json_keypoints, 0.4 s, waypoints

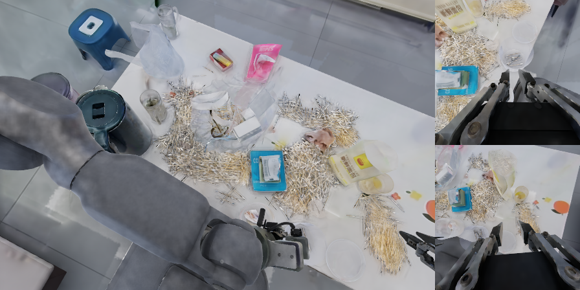R 371 -391 223, 38 18 -91, 41 -91 -1, 38. L 234 -163 140, 23 -51 -83, -91 -42 0, 21. Camera 213 32 753, 27 14 -95, 45 -89 0
{"right": {"points": [325.5, -411.6, 332.4, 359.2, -364.2, 223.5, 382.8, -416.9, 223.2]}, "left": {"points": [205.8, -102.5, 239.5, 214.9, -172.0, 140.0, 252.4, -154.8, 139.9]}}

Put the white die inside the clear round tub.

{"right": {"points": [325.3, -411.3, 332.2, 359.0, -363.8, 223.3, 382.6, -416.6, 223.0]}, "left": {"points": [215.2, -42.1, 298.4, 223.8, -112.8, 199.6, 262.3, -95.5, 199.6]}}
